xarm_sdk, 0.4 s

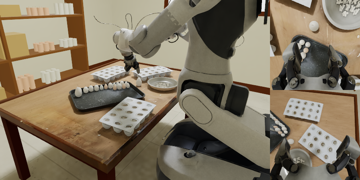R 462 -238 250, 83 13 -54, 16 -99 0, 126. L 450 -1 121, -1 -46 -89, -100 9 -3, 71. Camera -212 1019 509, 50 -77 -39, -84 -54 0
right.set_servo_cartesian([462.5, -237.7, 250.0, 179.7, -57.1, 9.3])
right.set_gripper_position(850)
left.set_servo_cartesian([449.8, -0.7, 121.5, -177.9, -27.6, -96.1])
left.set_gripper_position(478)

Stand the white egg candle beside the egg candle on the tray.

left.set_servo_cartesian([450.3, -22.0, 111.5, -179.2, -26.1, -100.7])
left.set_gripper_position(470)
